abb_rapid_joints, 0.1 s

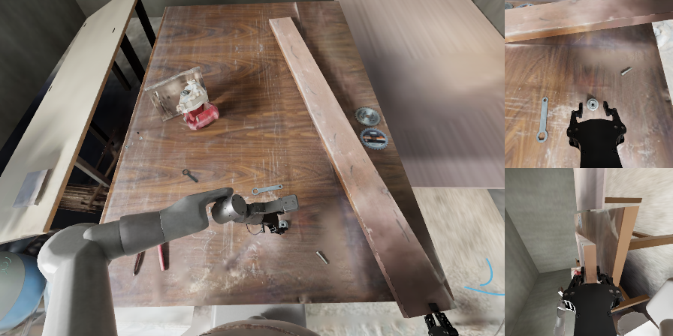R joints -75 29 27 -84 117 28 57, 111 -495 73, 98 6 -20, -20 -2 -98, 28. L joints -64 30 95 -96 -55 34 -13, 372 -81 66, 11 -63 -77, -99 -17 0, 51. Camera 148 0 854, 48 3 -88, 1 -100 -2
T_ROB_R: MoveAbsJ [-75.2,29.4,26.8,-83.8,116.5,28.3,56.8], vmax, fine, tool0;
T_ROB_R: g_MoveTo 27.9;
T_ROB_L: MoveAbsJ [-64.4,29.9,94.6,-96.0,-55.1,33.8,-13.3], vmax, fine, tool0;
T_ROB_L: g_MoveTo 50.8;

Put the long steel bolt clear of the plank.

T_ROB_R: g_MoveTo 0.0;
T_ROB_L: MoveAbsJ [-64.5,28.8,94.9,-95.3,-54.7,33.6,-14.0], vmax, fine, tool0;
T_ROB_L: g_MoveTo 51.4;
